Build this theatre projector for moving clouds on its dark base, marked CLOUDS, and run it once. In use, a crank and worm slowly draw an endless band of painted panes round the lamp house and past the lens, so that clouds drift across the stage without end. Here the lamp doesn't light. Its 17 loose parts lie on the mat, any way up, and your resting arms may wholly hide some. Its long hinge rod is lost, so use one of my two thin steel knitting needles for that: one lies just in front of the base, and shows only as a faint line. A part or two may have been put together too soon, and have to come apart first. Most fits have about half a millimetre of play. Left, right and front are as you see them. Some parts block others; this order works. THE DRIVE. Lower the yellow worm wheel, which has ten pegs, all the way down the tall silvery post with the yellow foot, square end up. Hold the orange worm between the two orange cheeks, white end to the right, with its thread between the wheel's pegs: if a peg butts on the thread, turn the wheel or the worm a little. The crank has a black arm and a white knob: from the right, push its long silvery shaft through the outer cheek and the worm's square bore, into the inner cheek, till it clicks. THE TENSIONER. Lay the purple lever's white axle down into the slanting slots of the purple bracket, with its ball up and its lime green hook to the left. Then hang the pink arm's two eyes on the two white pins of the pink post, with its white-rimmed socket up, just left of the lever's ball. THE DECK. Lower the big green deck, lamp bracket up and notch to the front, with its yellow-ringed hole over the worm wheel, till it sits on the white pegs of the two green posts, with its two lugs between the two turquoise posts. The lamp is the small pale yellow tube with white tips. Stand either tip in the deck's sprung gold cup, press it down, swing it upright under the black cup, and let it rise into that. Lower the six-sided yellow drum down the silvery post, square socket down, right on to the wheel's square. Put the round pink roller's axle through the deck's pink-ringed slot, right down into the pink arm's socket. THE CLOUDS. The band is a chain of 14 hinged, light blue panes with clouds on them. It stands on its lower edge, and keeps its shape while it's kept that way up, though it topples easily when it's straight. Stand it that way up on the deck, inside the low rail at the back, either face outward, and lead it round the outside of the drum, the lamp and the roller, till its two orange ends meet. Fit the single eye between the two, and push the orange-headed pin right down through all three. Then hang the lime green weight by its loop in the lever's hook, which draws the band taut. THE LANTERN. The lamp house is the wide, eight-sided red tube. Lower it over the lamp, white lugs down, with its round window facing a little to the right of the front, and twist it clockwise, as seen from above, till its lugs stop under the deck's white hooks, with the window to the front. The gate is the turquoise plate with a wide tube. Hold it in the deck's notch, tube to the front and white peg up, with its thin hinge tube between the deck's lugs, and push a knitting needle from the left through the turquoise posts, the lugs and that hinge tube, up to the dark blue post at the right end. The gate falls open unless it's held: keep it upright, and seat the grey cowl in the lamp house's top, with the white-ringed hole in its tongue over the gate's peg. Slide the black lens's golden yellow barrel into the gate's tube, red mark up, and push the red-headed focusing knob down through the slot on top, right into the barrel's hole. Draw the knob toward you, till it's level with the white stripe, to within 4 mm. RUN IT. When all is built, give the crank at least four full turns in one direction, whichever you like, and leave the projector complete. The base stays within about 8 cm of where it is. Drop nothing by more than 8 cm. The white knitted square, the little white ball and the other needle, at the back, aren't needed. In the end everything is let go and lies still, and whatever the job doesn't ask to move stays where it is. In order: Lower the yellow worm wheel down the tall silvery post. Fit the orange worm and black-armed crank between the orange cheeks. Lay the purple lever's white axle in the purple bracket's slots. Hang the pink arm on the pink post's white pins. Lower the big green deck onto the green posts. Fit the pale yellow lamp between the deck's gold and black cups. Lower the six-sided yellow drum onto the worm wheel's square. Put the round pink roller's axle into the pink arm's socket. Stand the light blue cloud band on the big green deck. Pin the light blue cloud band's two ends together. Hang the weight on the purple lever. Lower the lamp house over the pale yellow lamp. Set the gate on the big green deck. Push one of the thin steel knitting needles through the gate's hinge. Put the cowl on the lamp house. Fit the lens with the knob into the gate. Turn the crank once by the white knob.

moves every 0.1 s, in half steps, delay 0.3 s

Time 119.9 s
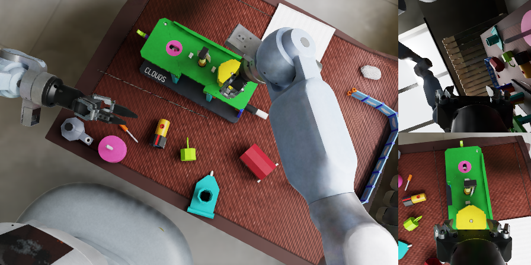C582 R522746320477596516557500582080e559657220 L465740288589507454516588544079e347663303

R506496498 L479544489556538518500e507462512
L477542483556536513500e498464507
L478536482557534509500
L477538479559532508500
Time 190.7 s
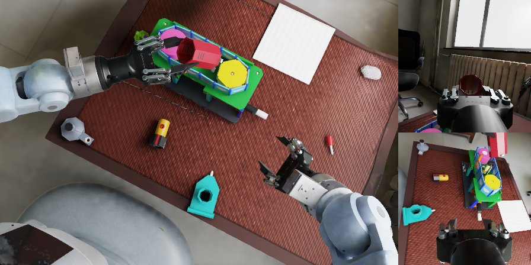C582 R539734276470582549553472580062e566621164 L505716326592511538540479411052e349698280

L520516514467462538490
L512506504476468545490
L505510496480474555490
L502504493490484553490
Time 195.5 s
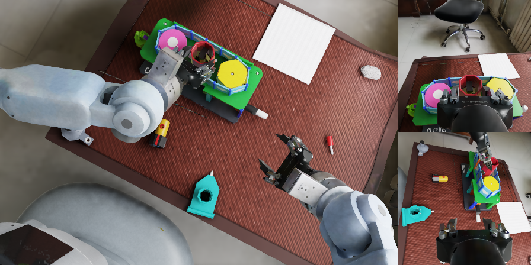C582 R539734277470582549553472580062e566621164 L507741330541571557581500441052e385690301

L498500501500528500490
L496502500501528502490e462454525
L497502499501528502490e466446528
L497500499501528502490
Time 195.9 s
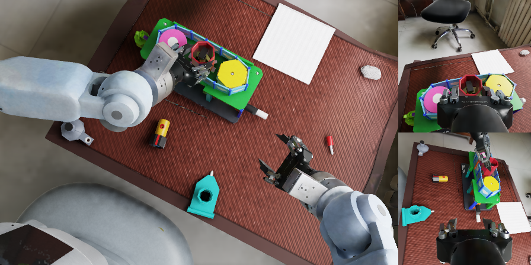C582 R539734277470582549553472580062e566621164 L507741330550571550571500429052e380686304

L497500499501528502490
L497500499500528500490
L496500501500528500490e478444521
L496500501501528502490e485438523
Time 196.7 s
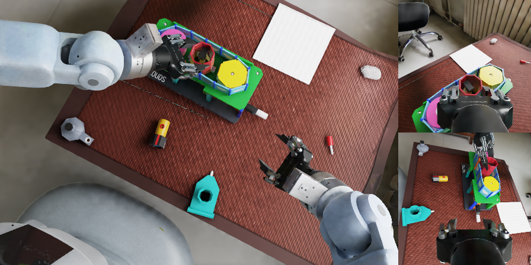C582 R539734277470582549553472580062e566621164 L507741328566571523533500405052e369667311

L499502503500510500490e504466511
hold
hold
hold
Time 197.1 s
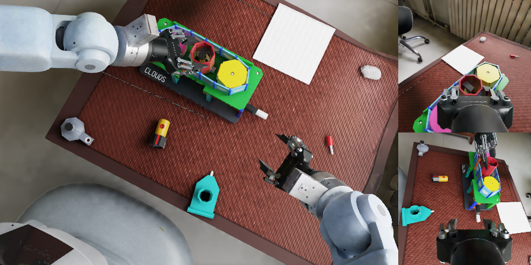C582 R539734277470582549553472580062e566621164 L508741329568571516523500403053e369662313

hold
R477526485489472504500 L500500500501500502516
R455552470479446508500 L500500500500500500516
R454566462476438509500 L486476497500500500513
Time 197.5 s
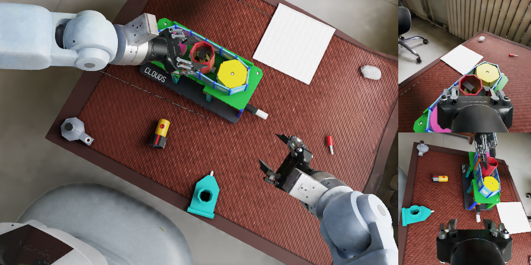C582 R539734277470582549553472580062e566619169 L508741329568571516522500403052e369661313

R452568456475438514500 L471452492e468458501
R448568453478438515500e497544627 L442466483504518511483e465430504
R445570450480438514500e490566617 L419494471507538525482
R441574445481440518500 L393524478506542538476
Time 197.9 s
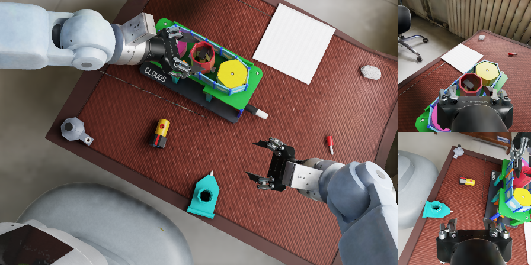C582 R526746267445583512507491599062e566620194 L502736327567573514520501402064e365655313

R438576442482438522500 L388532486507542542485
R450568446485450518500e477598570 L384536503507536542484e508418505
R459556458490460514500e494616513 L383538512507530540490e517420504
R478530482495482508500 L384542522508526540490
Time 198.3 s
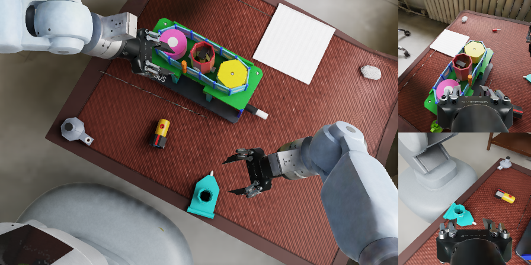C582 R514758256437575478467501594062e564632213 L484741322550586501491507401040e362643314

R487510500 L384546522508524540495
R501500504 L393560523505518537495
Re508522476 L403572521506514532500e550472509
Re509526473 L417592518504512528500e561494514
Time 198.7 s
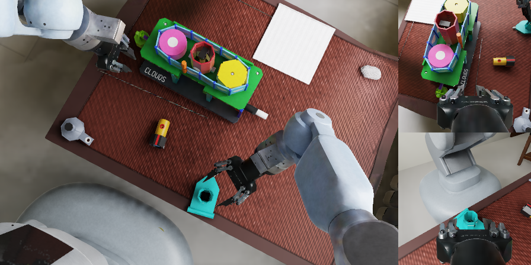C582 R509765251438569463451503587062e562646218 L459750326522597498468505405027e366631315

R494502500 L430602518503510525500
L460566508500504513500
L484524497
Re506516481 L504500499e520484501
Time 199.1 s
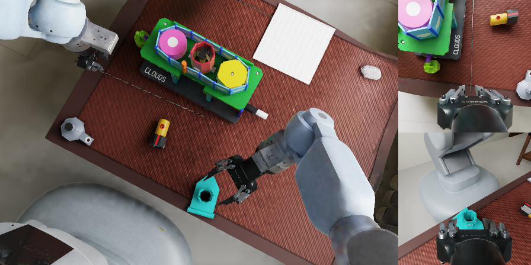C582 R508765251438569463451503587062e563649216 L442767331502600501459502409025e374628316

Re504516483 L506500498e520482501
hold
hold
hold
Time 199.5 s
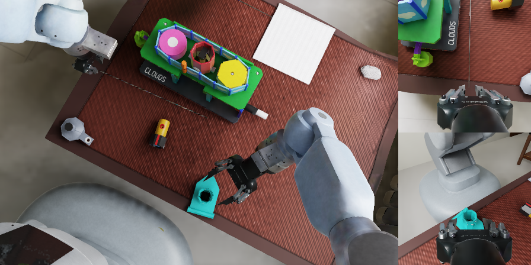C582 R508765251438569463451503587062e563650215 L439771330500600500459500409025e378630317

hold
hold
hold
hold
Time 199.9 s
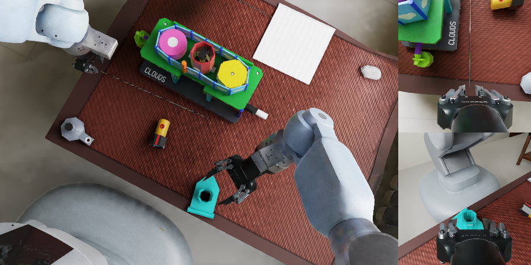C582 R508765251438569463451503587062e563650215 L440771330500600500459500409025e379629317

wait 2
R490516495
R481532488
R478530487
R483522489e500530487
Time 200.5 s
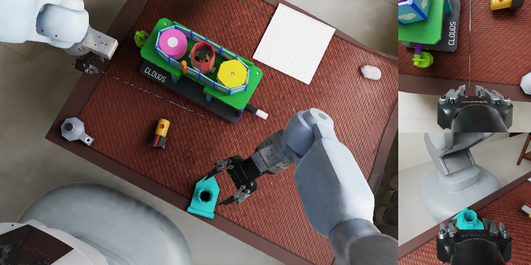C582 R508766251438570464451502587062e563652214 L440771330500600500459500409025e379629317

R489516493e500528483
R488512496
R494506500503500501460
R499502503503500501460
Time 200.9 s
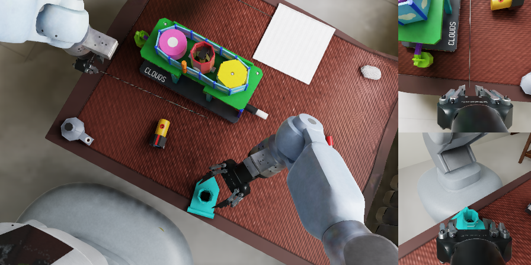C582 R505771249438569463451503587062e563655214 L440771330500600500459500409025e379629317

R498498501500500500460
R498500501500500500465
R498500501500500500464
R500500500500500500464
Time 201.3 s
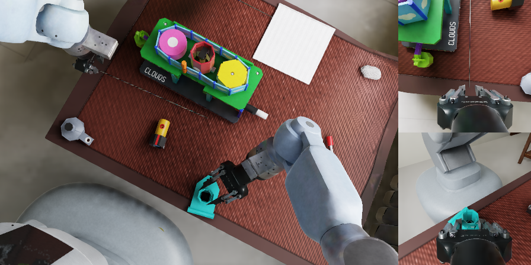C582 R504772249438570464451502587037e563657212 L440771330500600500459500409025e379629317

R500480500
R498460501
R499450503
R499448503e510484475
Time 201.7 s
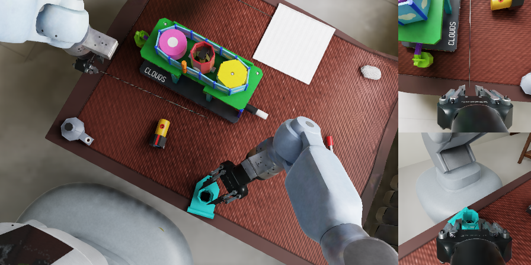C582 R504770248438570464451502587037e563655211 L440771330500600500459500409025e379629317

R499468503e506496483
R495488504
R496498500
hold
